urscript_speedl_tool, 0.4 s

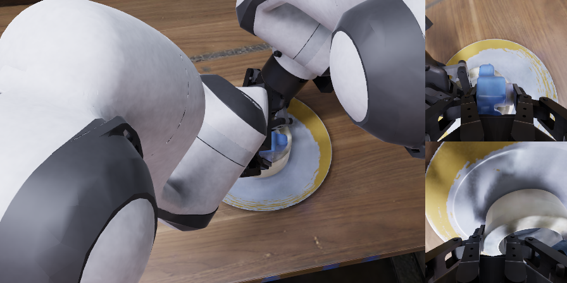R 64 834 586, -46 87 -20, 41 1 -91, 23. L 83 785 503, 51 83 23, -4 29 -96, 42. Camera 864, 0 84 55, 100 0 0

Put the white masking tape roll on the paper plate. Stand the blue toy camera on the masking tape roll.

speedl(in_tool([0.000, -0.001, -0.019, 0.00, 0.00, 0.00]), a=5) # right
rq_move(128) # right
speedl(in_tool([0.002, -0.002, -0.025, -0.01, 0.00, -0.01]), a=5) # left
rq_move(64) # left
